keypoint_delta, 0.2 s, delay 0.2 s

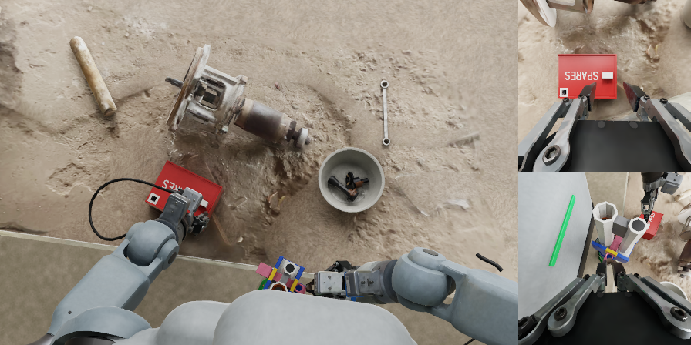R 104 1241 24, -55 83 -3, -4 1 100, 11. L -151 1418 214, 19 91 38, 90 0 -44, 49. Camera 1551, 0 98 21, 100 0 0

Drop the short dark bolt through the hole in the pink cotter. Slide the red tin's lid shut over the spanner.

R479503501501502509502502487 L500500500504500498496500502
